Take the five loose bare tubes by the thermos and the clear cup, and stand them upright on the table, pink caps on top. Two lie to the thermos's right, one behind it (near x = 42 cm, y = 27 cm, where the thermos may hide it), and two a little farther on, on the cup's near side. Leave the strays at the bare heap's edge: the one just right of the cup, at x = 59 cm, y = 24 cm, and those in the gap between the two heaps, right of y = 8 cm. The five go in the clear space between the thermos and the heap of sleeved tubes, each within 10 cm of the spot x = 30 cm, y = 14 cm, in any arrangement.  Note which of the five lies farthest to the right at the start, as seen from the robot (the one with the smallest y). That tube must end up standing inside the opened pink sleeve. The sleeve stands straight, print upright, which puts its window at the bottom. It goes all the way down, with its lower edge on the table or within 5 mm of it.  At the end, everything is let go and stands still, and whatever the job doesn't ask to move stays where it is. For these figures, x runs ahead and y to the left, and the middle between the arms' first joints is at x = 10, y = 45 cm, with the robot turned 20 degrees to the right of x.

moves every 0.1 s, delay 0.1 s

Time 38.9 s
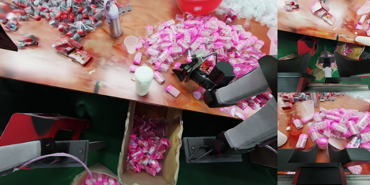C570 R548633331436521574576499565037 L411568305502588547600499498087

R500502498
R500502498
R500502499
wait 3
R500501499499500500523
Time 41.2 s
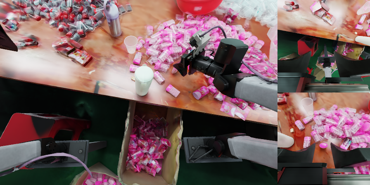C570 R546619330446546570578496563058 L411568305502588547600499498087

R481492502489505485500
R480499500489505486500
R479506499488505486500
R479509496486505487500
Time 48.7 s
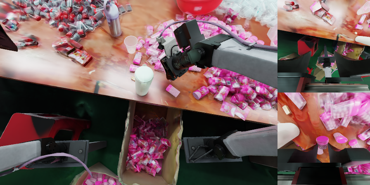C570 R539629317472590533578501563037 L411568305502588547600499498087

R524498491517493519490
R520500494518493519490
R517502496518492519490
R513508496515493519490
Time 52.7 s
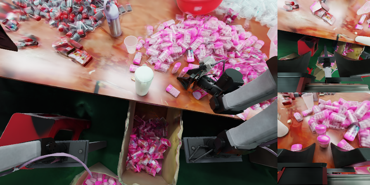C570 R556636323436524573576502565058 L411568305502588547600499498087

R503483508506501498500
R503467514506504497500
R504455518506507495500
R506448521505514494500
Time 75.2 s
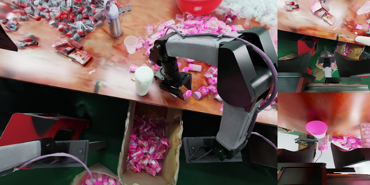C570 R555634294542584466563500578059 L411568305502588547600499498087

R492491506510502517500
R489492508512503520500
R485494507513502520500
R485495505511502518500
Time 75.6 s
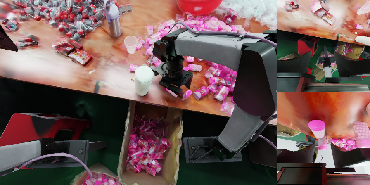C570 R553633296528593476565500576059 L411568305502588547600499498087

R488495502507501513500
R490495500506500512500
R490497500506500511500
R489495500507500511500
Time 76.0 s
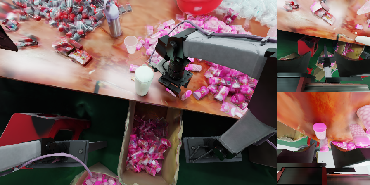C570 R549634297516598485566500575059 L411568305502588547600499498087

R490495501508499511500
R492495502508500511500
R494497501506499508500
R495500500504499506500
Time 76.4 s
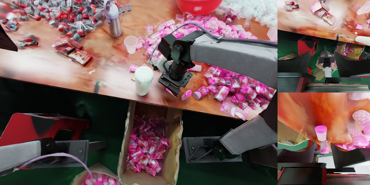C570 R547634298508600494566499575059 L411568305502588547600499498087

R496500500502499504500
R496498499501499503500
R496496500501499503500
R496496500501499503500
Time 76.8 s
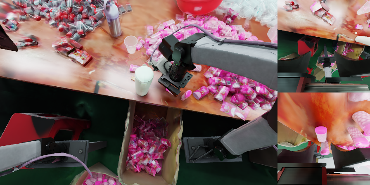C570 R547635298507600496566499575059 L411568305502588547600499498087

R497496500501499503500
R497496500501499503500
R497496500501499503500
R497497500
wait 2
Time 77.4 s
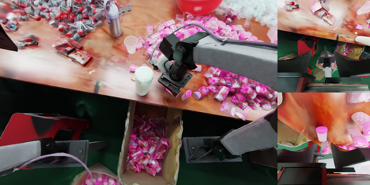C570 R546634299504600497566500575059 L411568305502588547600499498087

hold
hold
hold
R500501502500500498493
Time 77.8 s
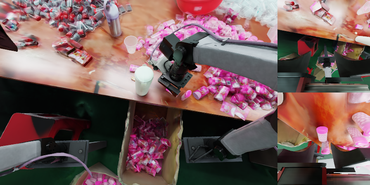C570 R546634298504600497566500575059 L411568305502588547600499498087

R500501504500500496493
R497506503497500492500
R494511503494499489500
R494511504495500491500
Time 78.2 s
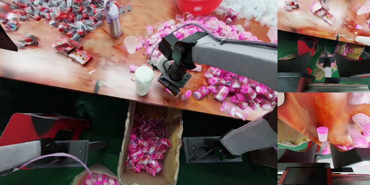C570 R545634298506600495565500576053 L411568305502588547600499498087

R497513504496501492500
R498510505497502493500
R498512505497502493500
R499510504497502494500
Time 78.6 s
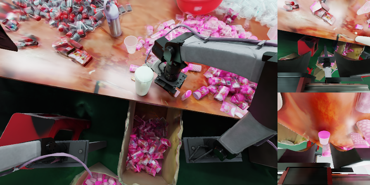C570 R544637298511599489564501577053 L411568305502588547600499498087

R500509504497502494500
R499510505498502494500
R499509505498502495500
R501509503499502495500
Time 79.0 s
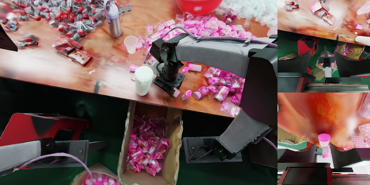C570 R544639299513598486564502577053 L411568305502588547600499498087

R501508503500502496500
R501507502500502497500
R502507501500502496500
R502507501500502496500
R502507501500502496500
R502506501499501496500
R503506500499501496500
R502506501500501496500
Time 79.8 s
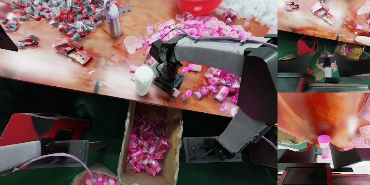C570 R544641299514598486564502576053 L411568305502588547600499498087

R501503501
hold
hold
hold
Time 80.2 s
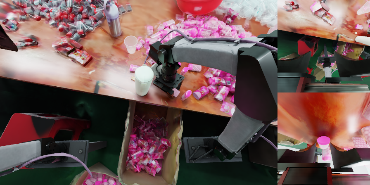C570 R544642298517597485565500576053 L411568305502588547600499498087

R499500502
R498499502
R498499501
hold
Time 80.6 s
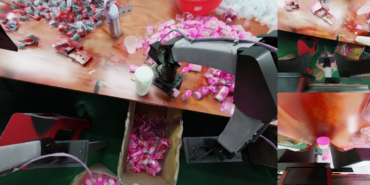C570 R544642299517597486565500576053 L411568305502588547600499498087

hold
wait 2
R500500500500500501475
R500500500500500501475
R500500500499500501486
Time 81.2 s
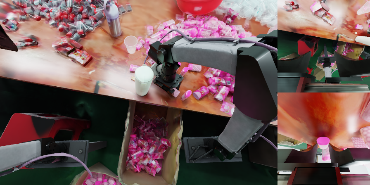C570 R544642299517597486565500576039 L411568305502588547600499498087

R500500500499500501492
R500500500500500500492
R500500500500500500492
R498495501500501501490
R495490502500503502490
R498483502502507505490
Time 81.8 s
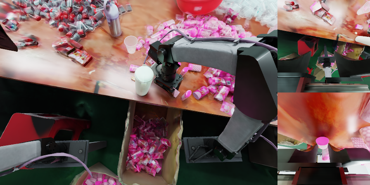C570 R544641299517598486565500576036 L411568305502588547600499498087

R503479498504512508490
R503476500509515512490
R503475503513518514490
R501479504514518514490
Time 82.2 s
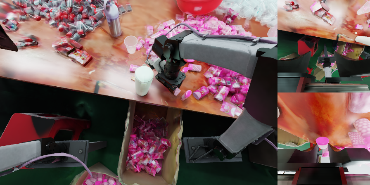C570 R544636301508599492572500570036 L411568305502588547600499498087

R502482503513518513490
R503485504513519511490
R505486506515519510490
R505488506515519510490
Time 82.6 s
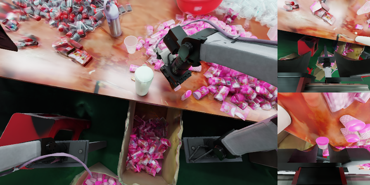C570 R543631305495599510583498556037 L411568305502588547600499498087

R506490506516520509490
R502493504516518508490
R499495501517517507490
R500498501517518506490
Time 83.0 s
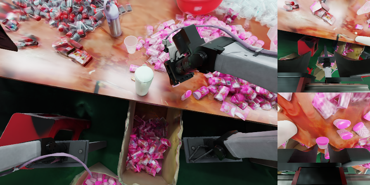C570 R542628310487594532591499542037 L411568305502588547600499498087

R501499502518518505490
R502501502519519504490
R503502502519519504490
R505503501520519503490
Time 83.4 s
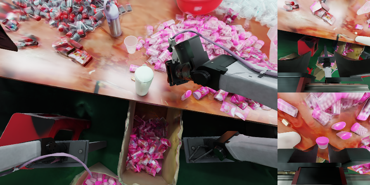C570 R539628312486583553596499527037 L411568305502588547600499498087

R507503502520520502490
R510505500520520501490
R512507500521520500490
R514508498521520498490
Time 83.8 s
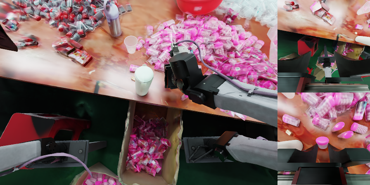C570 R537629314491568572599499513037 L411568305502588547600499498087

R516509497520520497490
R519511497520519495490
R522512496520519493490
R521511494519517491490
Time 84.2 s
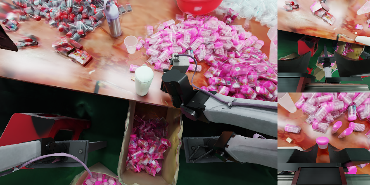C570 R536631315501549587600500499037 L411568305502588547600499498087

R520511492518515489490
R520508493512511490490
R520508493508509491490
R515505495508507494490
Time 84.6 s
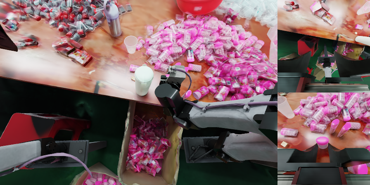C570 R536634314512532594599497489037 L411568305502588547600499498087

R510508494508505495490
R510509494505504496490
R509508495504503497490
R508504496503503499490
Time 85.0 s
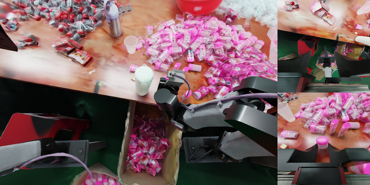C570 R536635315514524596599501486037 L411568305502588547600499498087

R509505495501502497490
R510503495500502496490
R510503495500502496490
R510503495500502496490
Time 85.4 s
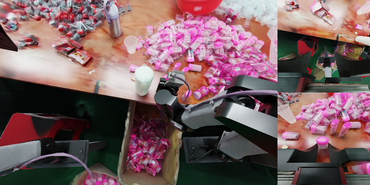C570 R535635315514522597599503485037 L411568305502588547600499498087

R509503495500502496490
R507502496500502497490
R505501497
R504501498
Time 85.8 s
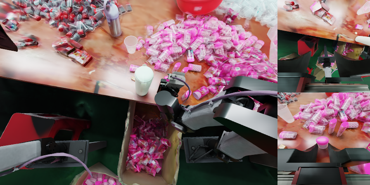C570 R537635314516521596599500484037 L411568305502588547600499498087

R502501499
hold
hold
hold
R500501499499499500526
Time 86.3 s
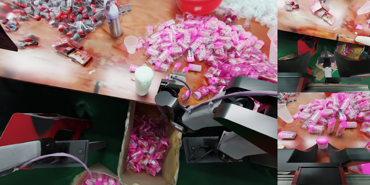C570 R538635314517521596599500483037 L411568305502588547600499498087

R500501499499499500526
R499500500500499500518
R497498502
R497498502
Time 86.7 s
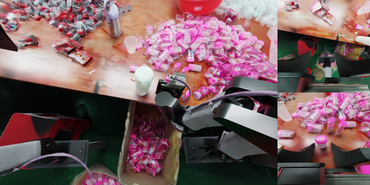C570 R538636313517522596599498483061 L411568305502588547600499498087

R498499501
R497493501501500502500
R496487502501500503500
R493468506502500508500
R487449511503500515500
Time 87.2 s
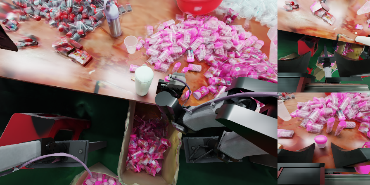C570 R539635313517523596598495483061 L411568305502588547600499498087

R485442511501499517500
R488444510498499517500
R499452506495503516500
R506456504495506517500
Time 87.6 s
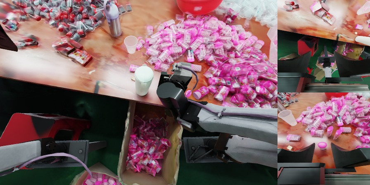C570 R538622313515529594599498485061 L411568305502588547600499498087

R512466503496512519500
R516475502496518520500
R521487499494521518500
R523493497494522519500
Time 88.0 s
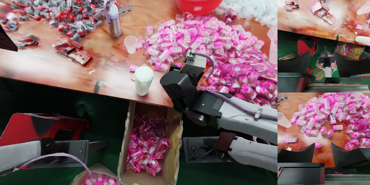C570 R546617310525543587596498473061 L411568305502588547600499498087

R526495496494523518500
R528496495494524517500
R527496496496523516500
R527497496497523515500
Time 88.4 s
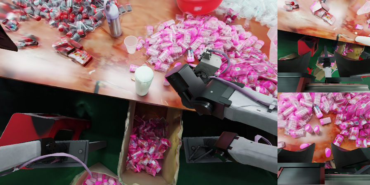C570 R559620305541557571588497452061 L411568305502588547600499498087

R525498497497522515500
R523498498498521515500
R519501498498520514500
R516503498497519512500
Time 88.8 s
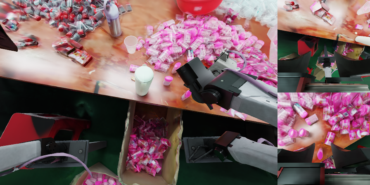C570 R570623301550567555575498434061 L411568305502588547600499498087

R509501502499515510500
R507502503499515509500
R508502503499515508500
R508501503499514507500
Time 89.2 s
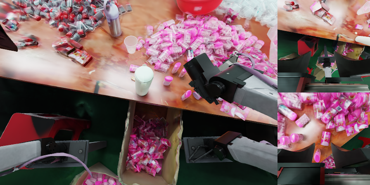C570 R575626299553573543564499423061 L411568305502588547600499498087

R506499504500512506500
R505498505501510504500
R506499505501510503500
R504497505501508502500
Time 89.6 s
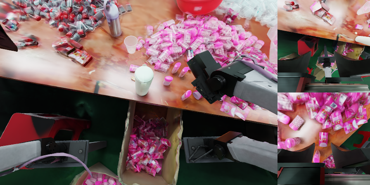C570 R577628298554577535556498417061 L411568305502588547600499498087

R503498505502505501500
R501499505502503501500
R502500504502503500500
R502500504502503500500
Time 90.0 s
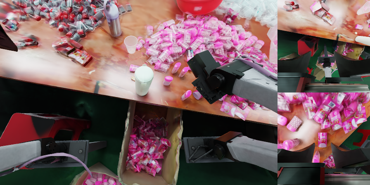C570 R578628298555577532554497416061 L411568305502588547600499498087

R502500504502503500500
R502499504502503500500
R502499503502503500500
R502499503502503500500
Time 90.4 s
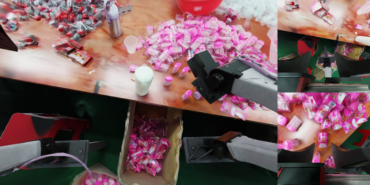C570 R578629298555577532554497416061 L411568305502588547600499498087

R502498503502503500500
R502498503502502500500
R502498503
R502498503
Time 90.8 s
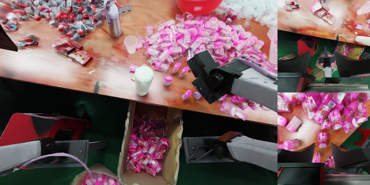C570 R578629298555577532552498415061 L411568305502588547600499498087

R501498502
R501498502
R501498502
R501498501
R500498501
